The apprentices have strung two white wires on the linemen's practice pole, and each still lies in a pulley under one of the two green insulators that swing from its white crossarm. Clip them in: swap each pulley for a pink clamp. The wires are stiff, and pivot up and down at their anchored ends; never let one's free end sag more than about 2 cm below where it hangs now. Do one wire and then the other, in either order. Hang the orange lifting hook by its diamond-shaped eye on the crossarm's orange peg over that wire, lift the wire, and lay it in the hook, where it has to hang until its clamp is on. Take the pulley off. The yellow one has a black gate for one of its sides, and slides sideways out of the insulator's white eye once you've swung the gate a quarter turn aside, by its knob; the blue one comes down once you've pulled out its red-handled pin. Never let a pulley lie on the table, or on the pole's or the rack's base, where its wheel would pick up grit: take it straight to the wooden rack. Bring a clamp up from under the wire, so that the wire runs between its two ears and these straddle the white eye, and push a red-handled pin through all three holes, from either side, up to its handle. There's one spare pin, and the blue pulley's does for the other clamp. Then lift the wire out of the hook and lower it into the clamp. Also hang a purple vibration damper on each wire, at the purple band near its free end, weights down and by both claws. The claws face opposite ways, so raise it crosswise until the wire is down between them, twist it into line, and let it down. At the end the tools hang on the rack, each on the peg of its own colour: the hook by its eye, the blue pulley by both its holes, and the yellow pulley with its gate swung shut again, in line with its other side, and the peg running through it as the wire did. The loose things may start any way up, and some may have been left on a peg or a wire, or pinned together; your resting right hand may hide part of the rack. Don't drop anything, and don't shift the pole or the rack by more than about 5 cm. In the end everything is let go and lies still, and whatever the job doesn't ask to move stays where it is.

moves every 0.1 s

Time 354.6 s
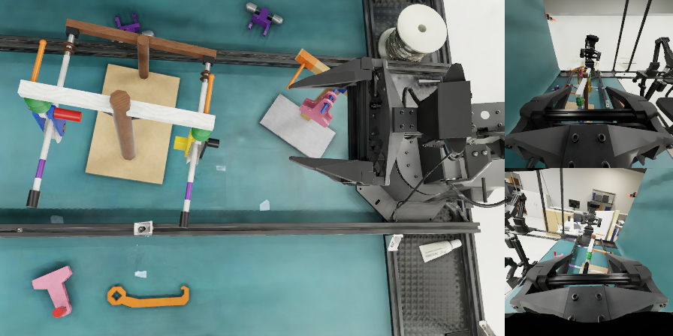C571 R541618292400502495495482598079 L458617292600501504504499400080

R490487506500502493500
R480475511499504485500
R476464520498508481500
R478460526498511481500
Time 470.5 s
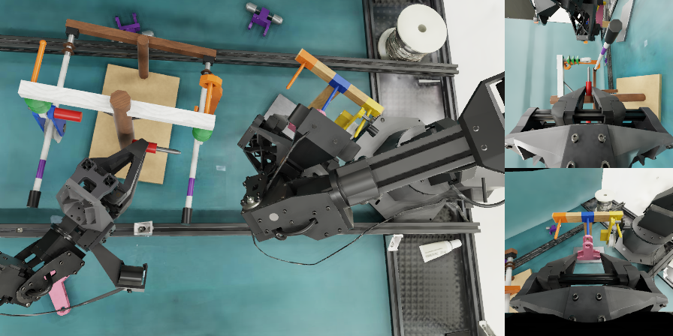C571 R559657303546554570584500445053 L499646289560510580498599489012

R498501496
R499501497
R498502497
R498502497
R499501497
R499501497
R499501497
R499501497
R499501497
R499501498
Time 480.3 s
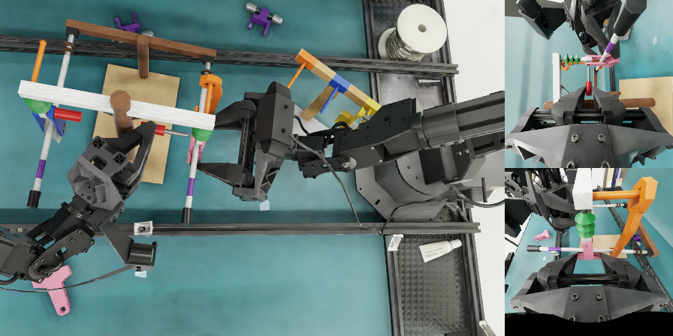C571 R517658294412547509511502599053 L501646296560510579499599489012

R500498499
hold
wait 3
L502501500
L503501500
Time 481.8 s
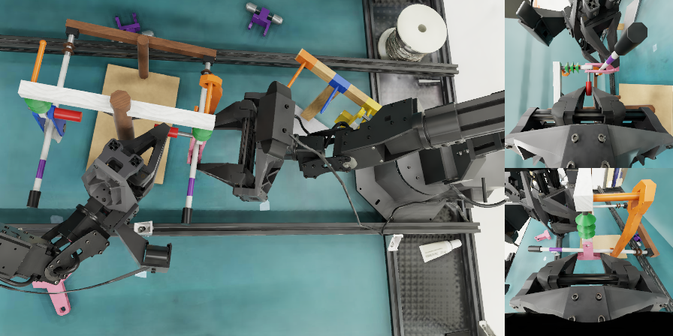C571 R517658294412547509511502599053 L506646295560510579499599489012

L506502500
L507501500
L507501500
L506501500
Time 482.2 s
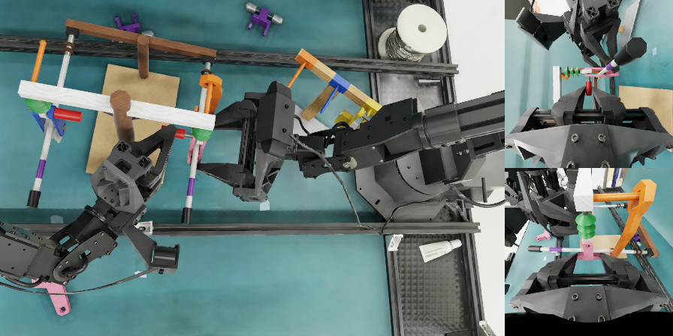C571 R517658294412547509511502599053 L508646295560510579499599489012

L506501500
L507500499
L506501500
L506501500
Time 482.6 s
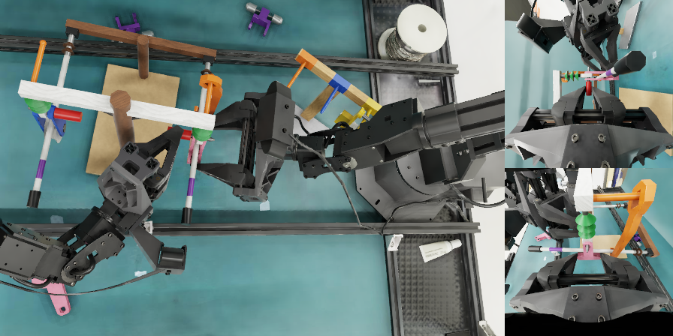C571 R517658294412547509511502599053 L510646295560510579499599489012

L508500500
L506500500
L504501500
L503501500
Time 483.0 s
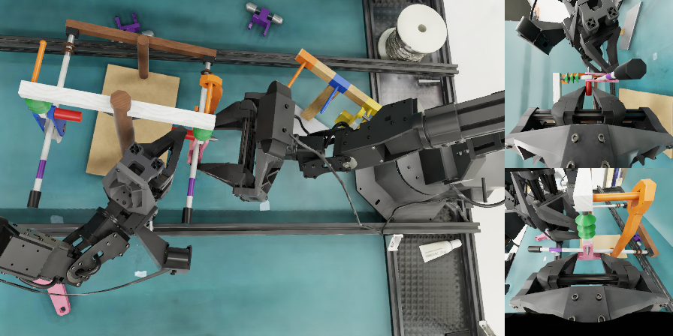C571 R517658294412547509511502599053 L511646295559510580499599489012

L503500499
L502501499
L502501499
L502500500
L502500499
L502500499
L502500499
L502500499
R500500500500500500514 L502501499500501499515
R499499500500500500509 L502501499500501499515
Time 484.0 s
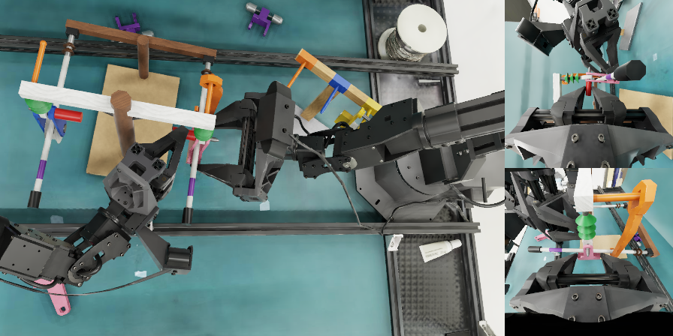C571 R517658294412547509511502599059 L512646294560509579499599489019

R500501500500500500506 L501500500500500499512
hold
hold
hold
